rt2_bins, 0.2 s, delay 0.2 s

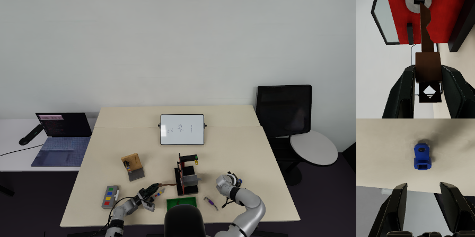R 319 -314 54, 25 -62 -75, 91 41 -3, 38. L 302 117 93, 58 -81 -2, 1 3 -100, 26. Camera -55 12 1009, 67 -2 -75, -5 -100 -2

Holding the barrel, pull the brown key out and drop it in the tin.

0 128 128 128 128 128 128 135 128 128 128 128 128 128 255
